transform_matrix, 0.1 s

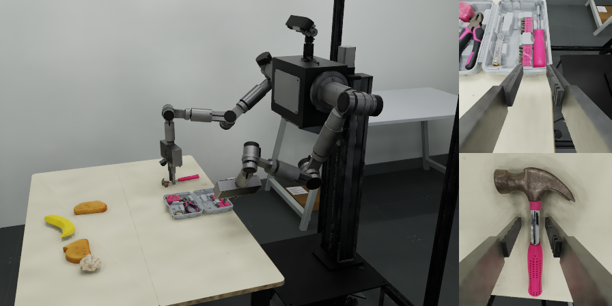R 508 -278 15, -1 0 -100, 14 -99 -1, 29. L 370 99 63, -1 -71 -71, -100 1 1, 28. Camera 939 1679 872, -32 -88 -34, -94 34 0
right matrix: 0.991 0.136 -0.009 0.508 0.136 -0.991 0.004 -0.278 -0.008 -0.005 -1.000 0.015; gripper: 0.029
left matrix: 0.000 -1.000 -0.012 0.370 -0.708 0.008 -0.706 0.099 0.706 0.008 -0.708 0.063; gripper: 0.028

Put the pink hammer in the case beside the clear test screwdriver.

right gripper: 0.000
left matrix: -0.001 -1.000 -0.010 0.370 -0.709 0.008 -0.706 0.099 0.706 0.006 -0.709 0.063
